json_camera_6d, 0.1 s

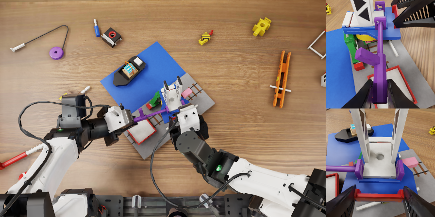R 50 25 816, -30 -62 72, 93 -34 10, 54. L -92 39 815, 79 -14 59, 34 91 -24, 14. Camera 890, -1 -31 -95
{"right": {"position": [0.050, 0.025, 0.816], "rotation": [-0.190, -0.706, -0.682, 0.934, -0.345, 0.097], "gripper": 0.054}, "left": {"position": [-0.092, 0.039, 0.815], "rotation": [0.502, -0.395, -0.769, 0.342, 0.908, -0.243], "gripper": 0.014}}

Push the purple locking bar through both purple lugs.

{"right": {"position": [0.049, 0.025, 0.816], "rotation": [-0.190, -0.706, -0.682, 0.934, -0.345, 0.097], "gripper": 0.049}, "left": {"position": [-0.093, 0.040, 0.814], "rotation": [0.486, -0.402, -0.776, 0.345, 0.904, -0.253], "gripper": 0.000}}
